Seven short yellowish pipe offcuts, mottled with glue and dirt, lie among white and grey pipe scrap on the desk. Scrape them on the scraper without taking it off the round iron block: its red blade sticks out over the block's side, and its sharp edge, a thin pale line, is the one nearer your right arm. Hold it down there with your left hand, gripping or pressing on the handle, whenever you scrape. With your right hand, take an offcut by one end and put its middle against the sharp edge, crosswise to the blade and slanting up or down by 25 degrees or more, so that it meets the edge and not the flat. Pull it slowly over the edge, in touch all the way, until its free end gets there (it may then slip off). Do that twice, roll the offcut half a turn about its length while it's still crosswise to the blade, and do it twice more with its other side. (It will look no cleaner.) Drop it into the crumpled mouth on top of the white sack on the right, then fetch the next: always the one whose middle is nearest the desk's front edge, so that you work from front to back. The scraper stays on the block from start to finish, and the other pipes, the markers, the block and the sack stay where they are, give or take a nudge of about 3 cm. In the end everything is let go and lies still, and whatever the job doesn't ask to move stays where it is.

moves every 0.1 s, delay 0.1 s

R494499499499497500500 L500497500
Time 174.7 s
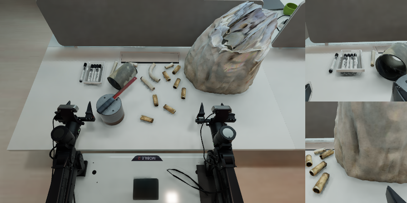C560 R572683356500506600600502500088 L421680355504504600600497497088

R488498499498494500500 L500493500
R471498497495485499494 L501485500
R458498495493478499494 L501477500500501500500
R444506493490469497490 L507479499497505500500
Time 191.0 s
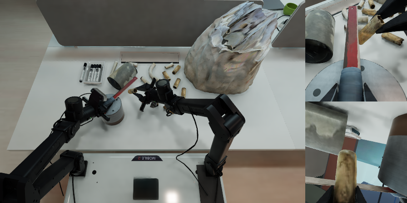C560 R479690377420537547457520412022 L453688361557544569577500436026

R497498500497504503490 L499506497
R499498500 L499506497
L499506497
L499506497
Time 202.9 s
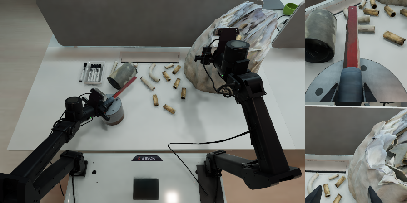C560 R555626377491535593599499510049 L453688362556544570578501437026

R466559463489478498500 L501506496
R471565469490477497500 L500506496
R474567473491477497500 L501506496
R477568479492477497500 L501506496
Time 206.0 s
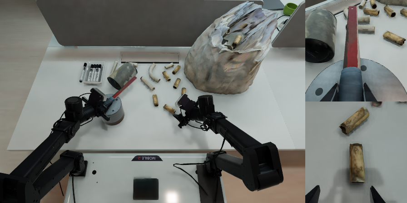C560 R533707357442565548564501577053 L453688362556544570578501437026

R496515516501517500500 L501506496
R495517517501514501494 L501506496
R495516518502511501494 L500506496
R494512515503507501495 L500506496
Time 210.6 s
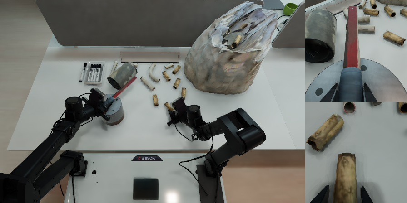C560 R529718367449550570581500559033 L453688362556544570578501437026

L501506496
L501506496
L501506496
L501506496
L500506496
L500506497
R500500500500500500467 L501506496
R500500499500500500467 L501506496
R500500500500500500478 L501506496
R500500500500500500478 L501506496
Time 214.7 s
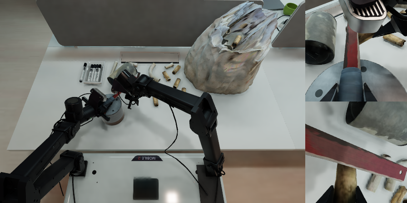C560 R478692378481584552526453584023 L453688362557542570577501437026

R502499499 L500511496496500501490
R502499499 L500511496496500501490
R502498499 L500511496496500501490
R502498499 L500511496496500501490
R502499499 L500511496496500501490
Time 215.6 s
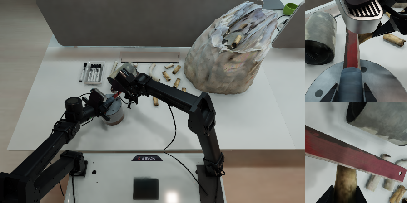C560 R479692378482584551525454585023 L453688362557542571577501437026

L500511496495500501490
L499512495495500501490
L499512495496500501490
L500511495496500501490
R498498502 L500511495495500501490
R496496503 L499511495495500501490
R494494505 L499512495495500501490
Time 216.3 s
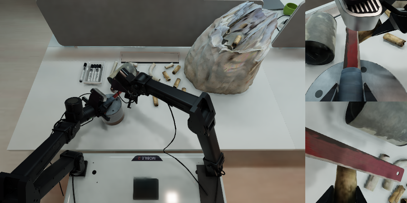C560 R478690379482584552526453585023 L453688362557542571577502437026

R494495505 L500512495495500501490
R496497503 L500512495495500501490
R496498502 L499512495495500501490
R498497501 L499511495495500501490
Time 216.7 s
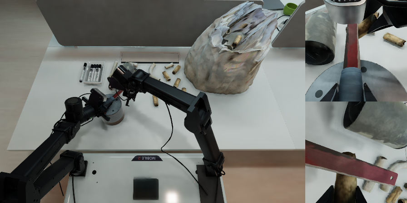C560 R477689380484585551525454585023 L453688362557542571577502437026

R499495501 L500511495495500501490
R502493499 L500512495495500501490
R504490497 L499512495495500501490
R506488495 L499512495495500501490
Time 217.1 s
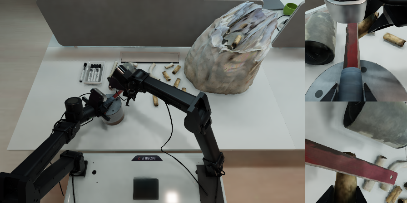C560 R478688379484585550525454585023 L453688362557542571577502437026

R506488495 L500511495495500501490
R505488495 L500512495495500501490
R505488495 L499512495495500501490
R505487495 L499511495495500501490
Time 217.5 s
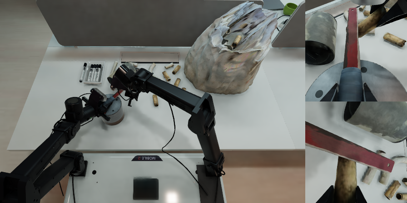C560 R481685377484585550524454585023 L453688362557542571578502437026

R505487495 L500512495495500501490
R505488496 L500512495495500501490
R505489496 L500511495495500501490
R507500494 L500511495495500501490
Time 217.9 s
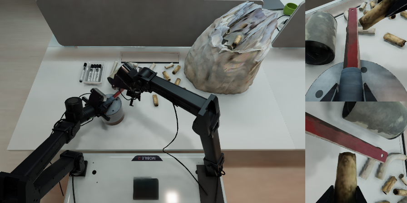C560 R483681375482584552525453585023 L453688362557542571578502437026

R509508492 L500512495495500501490
R507511493 L500512495495501501490
R504511494 L499511495495500501490
R496512502 L500511495495500501490
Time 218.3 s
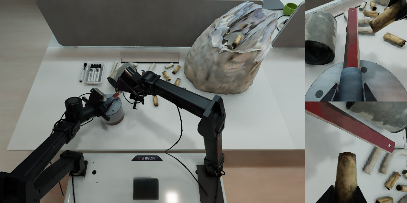C560 R486685372483584551524454585023 L453688362557542571577501437026

R489512508 L500512495495500501490
R482515514 L499512495495500501490
R479518517 L499511495496500501490
R481509516 L500511495495500501490
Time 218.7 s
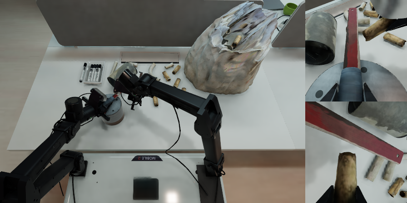C560 R481690376483584551525453585023 L453688362557542571577502437026

R485500513 L500512495495500501490
R490494508 L499512495495500501490
R494494505 L499511495495500501490
R497497502 L500511494495500501490
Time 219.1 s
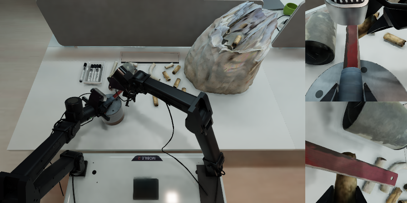C560 R476689380483584551525453585023 L453688362557542571577502437026

R497497502 L500512495495500501490
R498496501 L499512495495500501490
R499495501 L499511495495500501490
R502492499 L500511495495500501490
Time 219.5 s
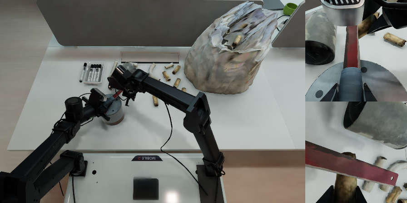C560 R476689380484585551524454585023 L453688362557542571578502437026

R504490497 L500512494495501501490
R505488495 L500512495495500501490
R505488495 L500512494495500501490
R505487495 L499511494495500501490
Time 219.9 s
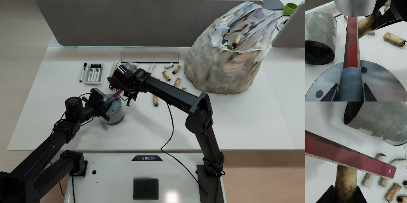C560 R479687378484585550524454585023 L453688362557542571578502437026

R505487496 L500511495495501501490
R505487496 L500512494495501501490
R504487496502501502490 L500511494495501500490
R504487496502501503490 L500512494496501501490
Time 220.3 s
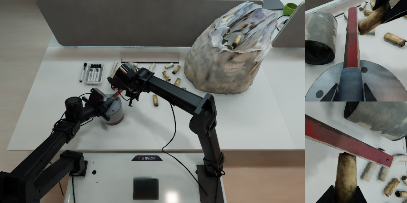C560 R482684376484585550524454585023 L453688362556543571578502437026

R505487496502501503490 L501511494496501501490
R507497494 L500511494495501501490
R508506493 L500512494495501501490
R508512493498502502490 L500512494495501501490
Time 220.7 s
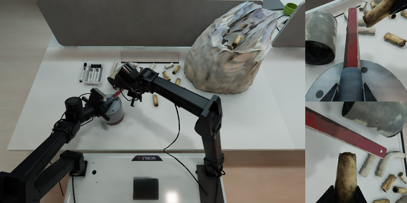C560 R485682374483584551525453585023 L453688362557542571578502437026

R507515493496505505490 L500511494495501501490
R502512495489511511490 L500511494495501501490
R498507498483516516490 L501512494495501500490
R496505500475523522490 L501512494495501500490
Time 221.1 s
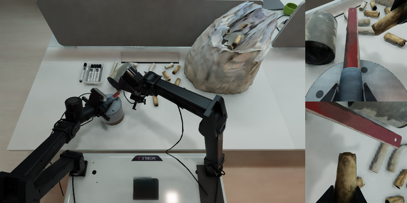C560 R486685373478588542544471585023 L453688362557542571577502437026

R495508499468527525490 L500511494495501500490
R494508499464531527490 L500511494495501501490
R492507498463532528490 L501511494495501501490
R491505497462533528490 L501512494495501501490
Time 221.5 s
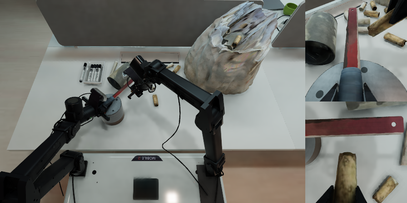C560 R485688374463591519573516567023 L453688362557542571577502437026

R490503498462533528490 L500512494495500501490
R489503499462534528490 L500511494495500501490
R489503500462534528490 L500511494495500500490
R489498501463535528490 L500512494495500500490
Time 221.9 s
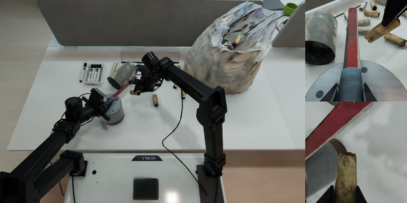C560 R483691374439579500579561511023 L453688362556542571578502437026

R489493503464536528490 L500511494495501500490
R488492504465536527490 L500511494495501500490
R489493504464536526490 L501511494495501500490
R490493505465537525490 L501511494495501500490
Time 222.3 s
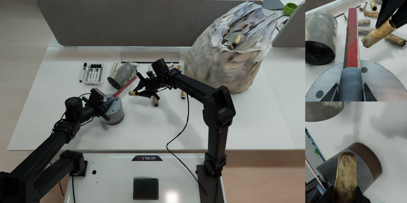C560 R480692374419559505548571448023 L453688362556542571578502437026

R491492506466538525490 L501511494495501500490
R492491508470535522490 L501511494495501500490
R493492508474532519490 L501511494495501500490
R496493507481524513490 L501511494495501500490
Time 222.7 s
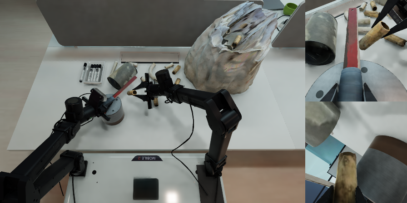C560 R478691377414543527495546411023 L453688362556542571578502437026

R497494505487517510490 L501511494495501500490
R498495503493509506490 L501511494495501500490
R499496501497504503490 L501511494495501500490
R499497499 L500511494495501500490
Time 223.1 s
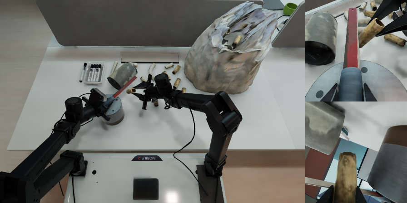C560 R477691378416542534482537409023 L453688362556542571578502437026

R499497499 L500511494495501500490
R499498499 L501511494495501500490
R499498499 L501511494495501500490
R499498499 L501511494495501500490
R499498499 L501511494495501500490
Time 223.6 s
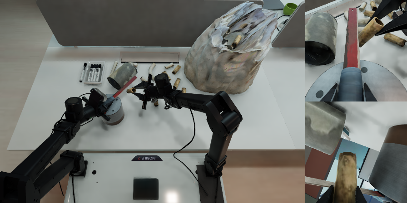C560 R477690378415541534482537409023 L453688362557542571577502437026

R499499498 L501511494495501500490
L501511494495501500490
L501511494495501500490
L501511494495501500490
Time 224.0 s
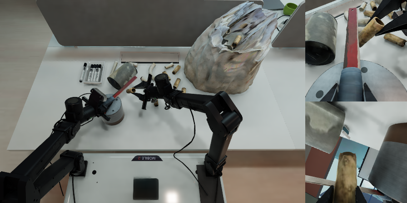C560 R477690378415541533482537409023 L453688362557542571577502437026

L501511494495501500490
L501511494495501500490
L500511494495501500490
R498498502 L500511494495501500490
R496495504 L501511494495501500490
R493492506 L501511494495501501490
R492494506 L501511494495501501490
R495498504 L500512494495500501490
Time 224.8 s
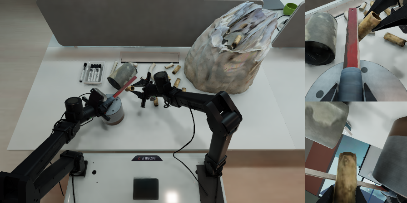C560 R475688379415541533482537409023 L453688362557542571578502437026

R496497504 L500512494495500501490
R498494503 L500511494495501501490
R499493502 L500511494495501500490
R501490500 L500512494495501500490
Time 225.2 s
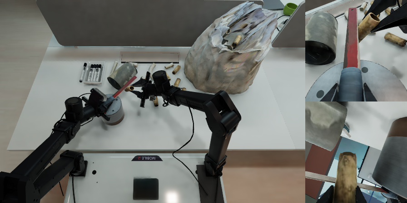C560 R475688379415542533483536408023 L453688362556542571578502437026

R503487499 L501511493495501500490
R504485498 L502511493495501500490
R504484498 L501512494495501501490
R504484498 L501512494495501501490
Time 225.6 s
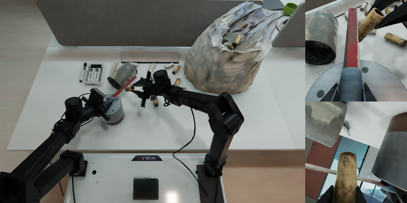C560 R477685378416543532483536408023 L453688362556542571578502438026

R504484498 L501512494495501501490
R504484498502500502490 L501511494495501501490
R504484498503500502490 L501511493495502501490
R504484498502500502490 L501512493495502501490
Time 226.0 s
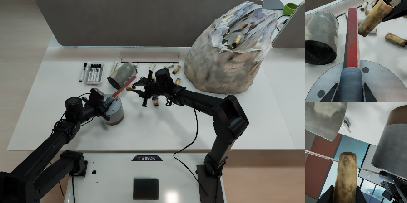C560 R479681376415542533482536408023 L453688362556542572578502438026

R504484498 L501512493495502500490
R507491496 L502511493495502500490
R510503494 L502511493495502500490
R511511493 L502511493495502500490
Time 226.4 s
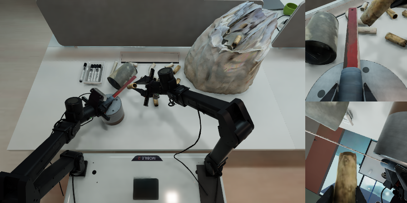C560 R481678374415540533482537409023 L453688362556542571578502438026

R510512493 L502511493495502500490
R502512500 L502511493495502500490
R494514506 L502511493495502500490
R487520512 L502511493495502500490
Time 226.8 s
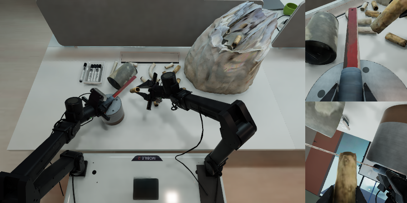C560 R482684374415540533482537409023 L453688362556542571578502438026

R484524515 L502511493495502500490
R484513515 L502511493495502500490
R486502515 L502511493495502500490
R489494512 L502511493495502500490
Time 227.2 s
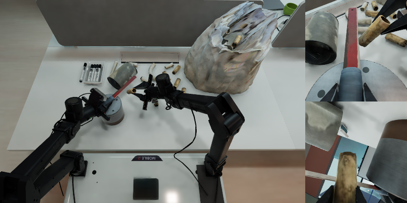C560 R476688378414540533482537409023 L453688362556542571578502438026

R492495509 L502511493495502500490
R495498506 L502511493495502500490
R496498505 L502511493495502500490
R498496504 L502511493495502501490
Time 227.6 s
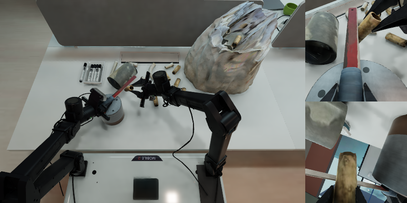C560 R475687379415541532483536408023 L453688363556542572578502438026

R500494503 L502511493495502501490
R501491501 L502511493495502501490
R503488500 L501512493495502501490
R504486499 L502512493495502500490
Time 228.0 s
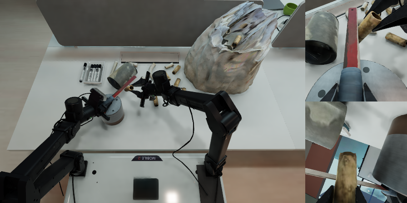C560 R475686379415542532483536408023 L453688363556542571578502438026

R504485499 L502511493495502500490
R504485498 L502511493495502500490
R505485498 L502511493495502500490
R505484498 L502511493495502500490
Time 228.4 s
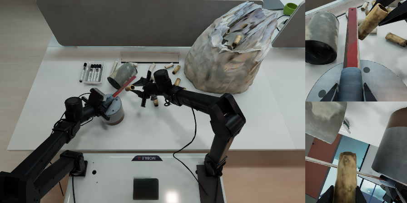C560 R477683377415542532482536408023 L453688363556542572578502438026

R505484499 L502511492495502501490
R504484498 L502511492495502501490
R504484498 L502511492495502500490
R506487497 L502511492495502500490
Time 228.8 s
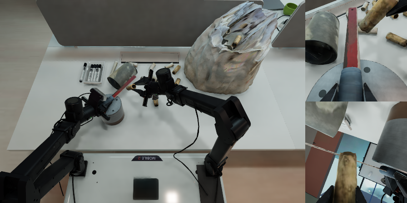C560 R479677376415540533482537409023 L452688363555542572578502438026

R508494496 L502511492495502500490
R516488494503500498490 L502512492495502500490
R522481493506501496490 L502512493495502500490
R531465500515502493490 L502511493495502500490
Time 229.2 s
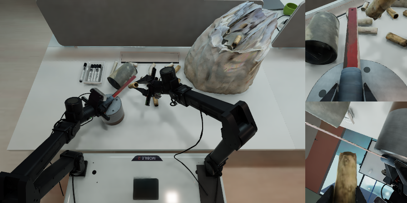C560 R484671374415538535481541411023 L452688363555542572578503438026

R537457508521504489490 L502511493494502500490
R542453516529506483490 L502511493494502500490
R544453518533507478490 L502511492495502500490
R548458520533508473490 L502511492495502500490
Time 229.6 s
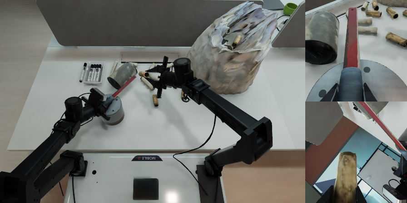C560 R498651378423536553486571431023 L452688363555542572578502438026

R550460522533508471490 L502511493495502500490
R553463524531508468490 L502511493495502500490
R553464524529508466490 L502511492495502500490
R555466524525509463490 L502511492495502500490
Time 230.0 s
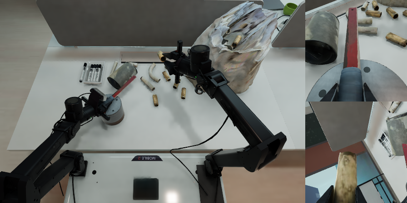C560 R517634387442533575510594467023 L452688363555542572578502438026

R556467524523509461490 L502511493495502500490
R558472526520509459490 L502511493495502500490
R559476527517509458490 L502511492495502500490
R560478527513510457490 L502511492495502500490
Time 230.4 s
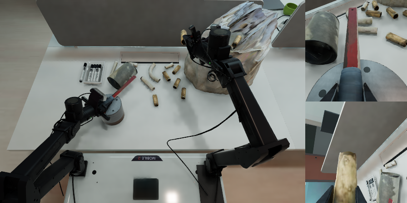C560 R539620397467530589551585490023 L452688363555542572578502438026

R561478526511510456490 L502511493495502500490
R563482527508510454490 L502511493495502500490
R564486527505511454490 L502511493495502500490
R565491527500511455490 L502511493495502500490
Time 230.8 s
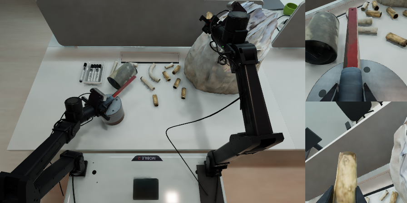C560 R562611408494527596587548492023 L452688363555542572578502438026

R566493527498510457490 L502511492495502500490
R565499526496508466490 L502511493495502500490
R564503526496506474490 L502511493495502500490
R553507522496503485490 L502511492495502500490
